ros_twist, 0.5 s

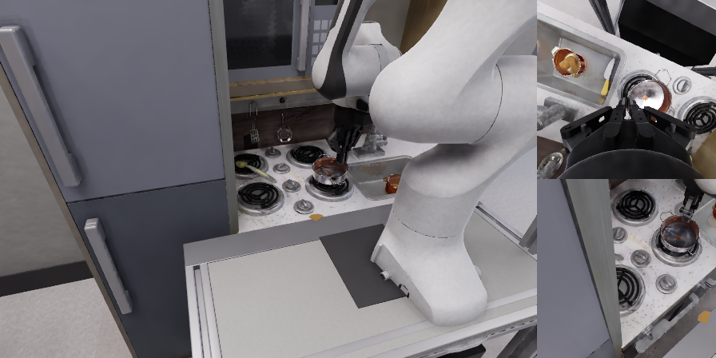R 349 -34 152, -1 -1 -100, -38 93 0, 6. Camera -308 359 588, 79 -22 -57, -27 -96 0

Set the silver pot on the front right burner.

twist: {linear: {x: 0.000, y: -0.008, z: -0.024}, angular: {x: 0.00, y: 0.00, z: 0.00}}
gripper: {position: 0.000}
